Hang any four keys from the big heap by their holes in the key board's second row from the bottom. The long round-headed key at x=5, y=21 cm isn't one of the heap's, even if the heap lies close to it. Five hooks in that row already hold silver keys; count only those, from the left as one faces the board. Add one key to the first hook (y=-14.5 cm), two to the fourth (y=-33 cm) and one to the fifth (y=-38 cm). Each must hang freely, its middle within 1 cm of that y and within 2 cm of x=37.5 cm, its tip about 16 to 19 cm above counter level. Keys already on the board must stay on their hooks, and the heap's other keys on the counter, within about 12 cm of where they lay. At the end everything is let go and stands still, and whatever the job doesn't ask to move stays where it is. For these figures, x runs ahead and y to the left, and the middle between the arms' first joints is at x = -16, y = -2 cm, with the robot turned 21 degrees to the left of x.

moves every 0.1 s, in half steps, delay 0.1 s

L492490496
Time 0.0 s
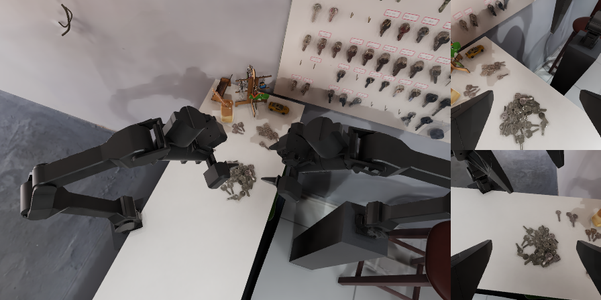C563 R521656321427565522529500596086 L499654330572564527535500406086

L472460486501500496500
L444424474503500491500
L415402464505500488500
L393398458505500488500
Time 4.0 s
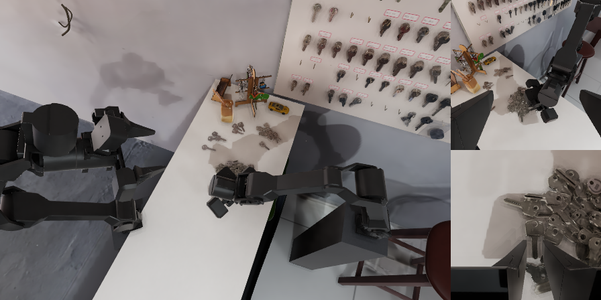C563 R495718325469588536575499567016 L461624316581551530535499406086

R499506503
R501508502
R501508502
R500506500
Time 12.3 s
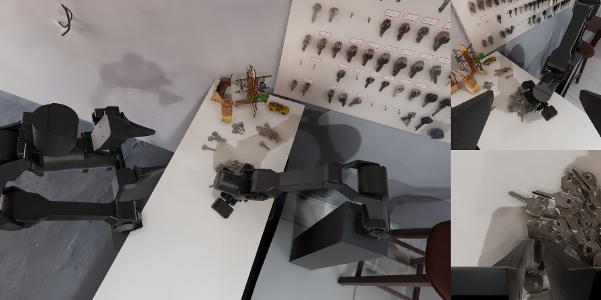C563 R495722326463588529561500579015 L461624316581551530535499406086

R500506500
R500500500
hold
R502500499
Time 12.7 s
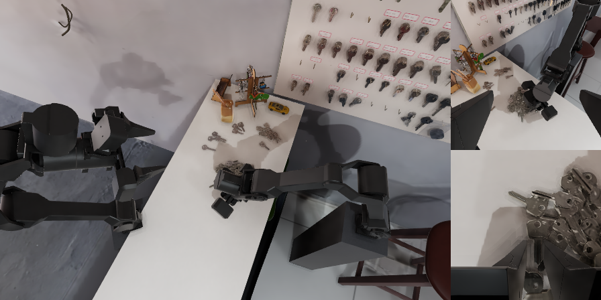C563 R495722326463588529561500579015 L461624316581551530535499406086

hold
R502502499500500500485
R500502500500500500485
hold
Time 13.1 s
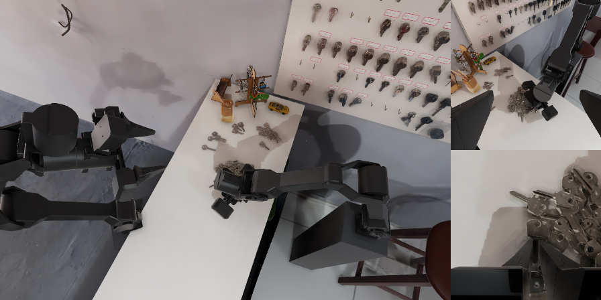C563 R495722325462588529561500580005 L461624316581551530535499406086

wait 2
R502496499
R502492499
R500484500
R498476501
R498464501
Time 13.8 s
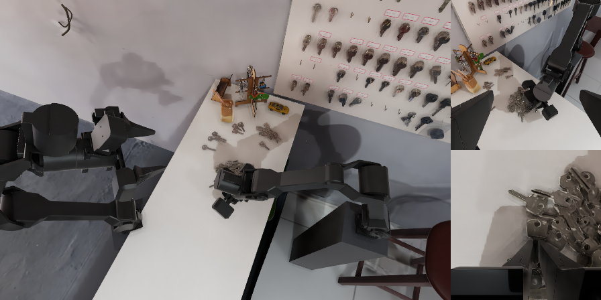C563 R495720325463588529561499579005 L461624316581551530535499406086

R498458501
R498474501
R498490501
hold
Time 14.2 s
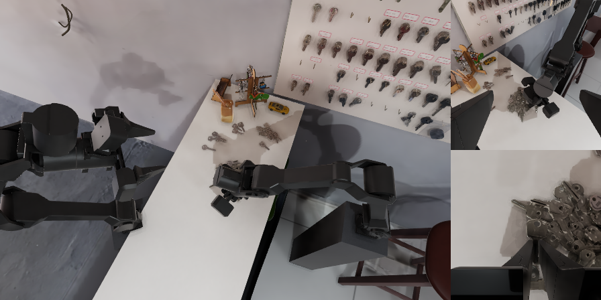C563 R495715325463588529561499579005 L461624316581551530535499406086

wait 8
R504494511500502500496
R513482542501510502496
R531462585503522503496
R554444624506532505496
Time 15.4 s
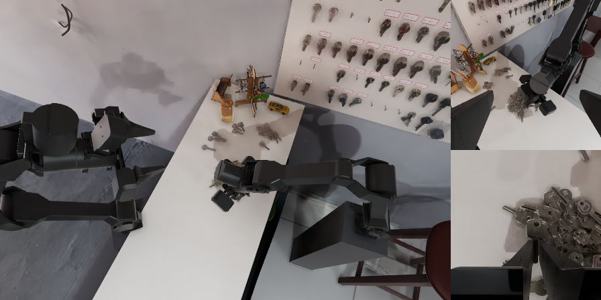C563 R498711334464587532566500575005 L461624316581551530535499406086

R579430651506542505496
R609420665506548505496
R639412668508552504496
R667408659509556503496
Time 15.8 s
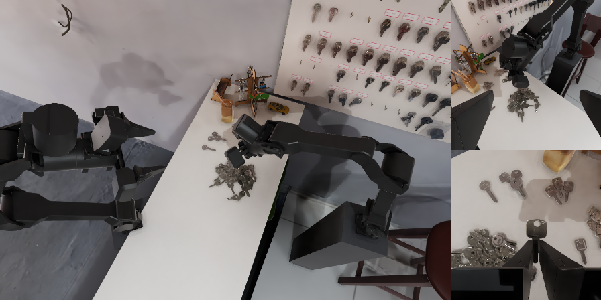C563 R518695366474585547587500549005 L461624316581551530535499406086

R689406640509558503496
R701406613509558503496
R703414585509554501496
R694422556508550500496
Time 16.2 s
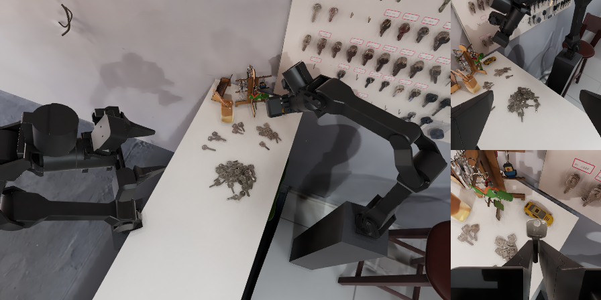C563 R557676391494580559599500511005 L461624316581551530535499406086

R673432529506544500496
R644444511506538500496
R608460502504528501496
R562478497502516499496
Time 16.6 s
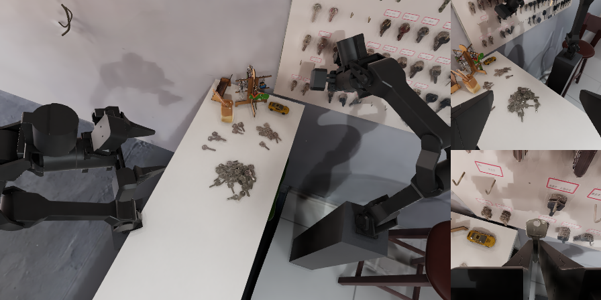C563 R587664395510578562599500484005 L461624316581551530535499406086

R523490499502506499496
hold
hold
hold
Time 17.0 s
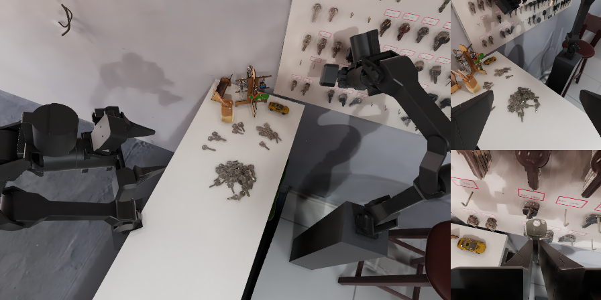C563 R590663395512577562598500482005 L461624316581551530535499406086

hold
R499504503
R499506504
R498506507501502502496
R496506508
R496508508
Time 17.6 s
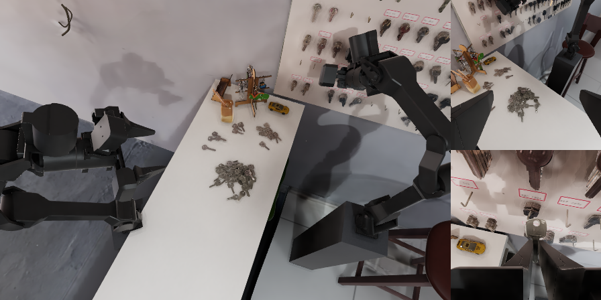C563 R590664396512577563598500481005 L461624316581551530535499406086

R496506508
R498506507499502503496
R498506507
R496506508
